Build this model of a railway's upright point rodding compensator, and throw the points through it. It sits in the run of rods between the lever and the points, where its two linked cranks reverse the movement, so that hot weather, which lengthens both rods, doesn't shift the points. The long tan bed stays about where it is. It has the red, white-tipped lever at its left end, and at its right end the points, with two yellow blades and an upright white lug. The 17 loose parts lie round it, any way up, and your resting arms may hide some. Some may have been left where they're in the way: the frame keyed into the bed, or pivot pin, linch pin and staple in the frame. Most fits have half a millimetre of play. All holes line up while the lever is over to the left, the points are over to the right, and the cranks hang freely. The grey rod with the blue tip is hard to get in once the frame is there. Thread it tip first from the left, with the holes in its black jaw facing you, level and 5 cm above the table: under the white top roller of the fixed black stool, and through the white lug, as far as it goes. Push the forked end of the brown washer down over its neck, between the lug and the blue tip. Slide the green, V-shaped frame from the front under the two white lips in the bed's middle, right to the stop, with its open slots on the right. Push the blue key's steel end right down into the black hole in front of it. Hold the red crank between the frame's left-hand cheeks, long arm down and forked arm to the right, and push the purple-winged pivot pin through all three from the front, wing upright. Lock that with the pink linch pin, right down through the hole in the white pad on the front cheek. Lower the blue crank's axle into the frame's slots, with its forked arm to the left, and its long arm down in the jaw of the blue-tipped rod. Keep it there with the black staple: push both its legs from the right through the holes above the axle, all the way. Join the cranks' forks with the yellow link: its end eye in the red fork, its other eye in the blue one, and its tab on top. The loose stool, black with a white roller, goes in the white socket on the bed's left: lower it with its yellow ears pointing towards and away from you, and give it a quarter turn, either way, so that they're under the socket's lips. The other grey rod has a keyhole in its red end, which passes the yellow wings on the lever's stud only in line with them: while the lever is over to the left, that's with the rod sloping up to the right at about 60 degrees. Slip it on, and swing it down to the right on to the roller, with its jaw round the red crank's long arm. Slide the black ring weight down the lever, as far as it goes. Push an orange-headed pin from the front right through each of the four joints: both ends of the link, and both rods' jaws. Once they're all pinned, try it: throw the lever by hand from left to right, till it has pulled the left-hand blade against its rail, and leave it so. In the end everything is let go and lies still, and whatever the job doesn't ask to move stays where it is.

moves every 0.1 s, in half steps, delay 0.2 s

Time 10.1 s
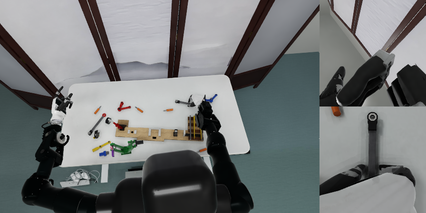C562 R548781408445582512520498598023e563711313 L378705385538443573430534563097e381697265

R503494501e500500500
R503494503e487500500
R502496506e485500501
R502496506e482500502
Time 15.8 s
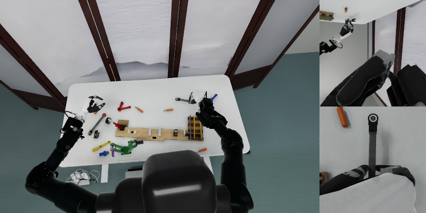C562 R547771408445583513520498598011e578705313 L419733385584514552448498585024e384694275

L553524500494512519500
L552522502496512518500
L556534501494514524500
L551526500496512518500
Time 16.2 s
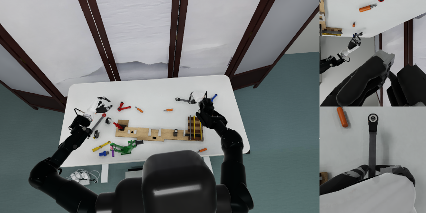C562 R547771408445583513520498598011e578705313 L429740385584532543456493590024e386694279

L553524500496512518500
L556538496494512524500
L552528498496512518500
L551528498496512518500
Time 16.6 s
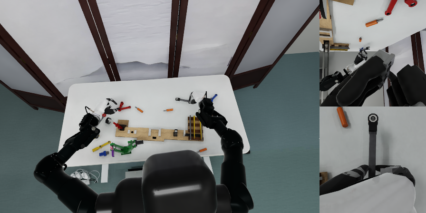C562 R547771408445583513520498598011e578705313 L438747384581546536464491593024e389695284

L552540496494514524500
L550532497494512519500
L547532495494512519500
L549544493494514524500
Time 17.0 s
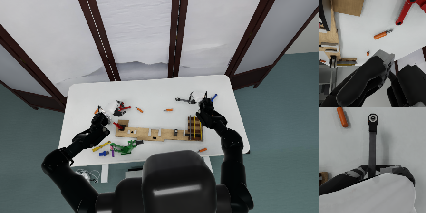C562 R547771408445583513520498598011e578705313 L448756383575560526474491596024e395696291

L545536494494512519500
L544536492494510519500
L540542492496512523500
L541540491494512519500
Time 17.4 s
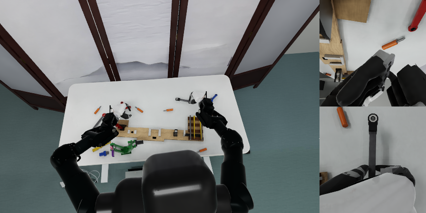C562 R547771408445583513520498598011e578705313 L456765381566573518483492598024e401697297

L525518497497506510500
L518516496499506509500e521490518
L512522493500506511500e523490517
L518516498499506509500
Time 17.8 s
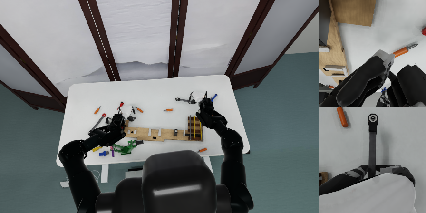C562 R547771408445583513520498598011e578705313 L460772379559580511489494599024e407698301

L515514499498504507500
L509514497498504507500
L509512497499504504500
L508510497499502504500
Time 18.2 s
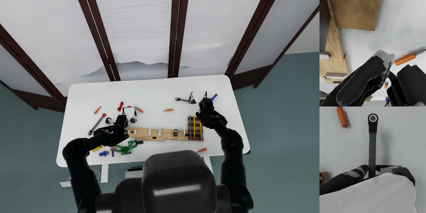C562 R547771408445583513520498598011e578705313 L463776378555583509493494600024e410698303

L508512497498502505500e517492511
L509514497498504505500e519490512
L510500503
L507498502
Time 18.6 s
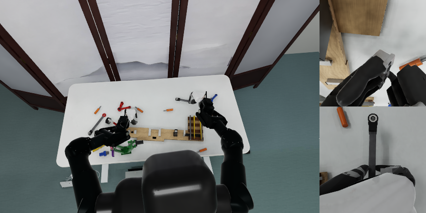C562 R547771408445583513520498598011e578705313 L463779377552585507494496600024e412698304

L503498501
L503498501
L503498501
L503498501
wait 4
L504508501
L504514501
L504518499
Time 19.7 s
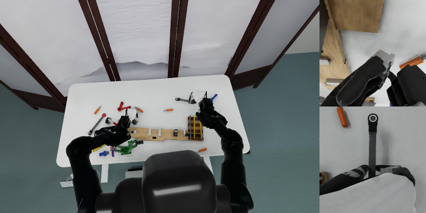C562 R547771408445583513520498598011e578705313 L464779377552585506496495600024e413697305

L502514499
L502510499
L501510497
L501512497e511494507
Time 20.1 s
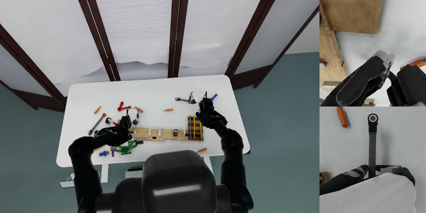C562 R547771408445583513520498598011e578705313 L465781377552585506496495600024e415699305

L501512497e514492508
L504502505
L503504503
L501504502
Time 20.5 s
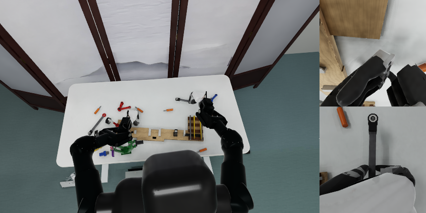C562 R547771408445583513520498598011e578705313 L466783377552585506496495600024e416698306

hold
L497504499
L499504496
L499504496
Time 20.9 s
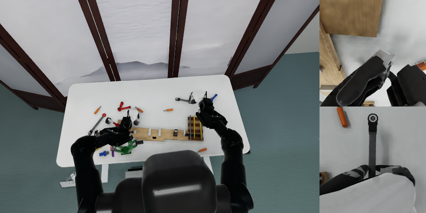C562 R547771408445583513520498598011e578705313 L466783377552585507496495600024e417699307

hold
hold
L498502501
L498504501
L500504500
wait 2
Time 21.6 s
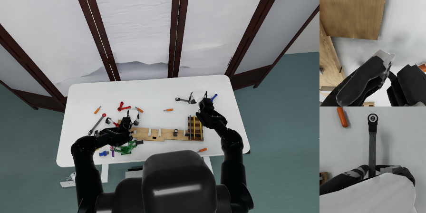C562 R547771408445583513520498598011e579704313 L466784377552585506495495600024e417698306

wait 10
R487490475491500505494 L502486499
R473480450481500513494 L502470499
R479478454481500513494 L499462503
R483480455483502511494 L507452491508508497511
R474478448479502512494 L519444472511518496511
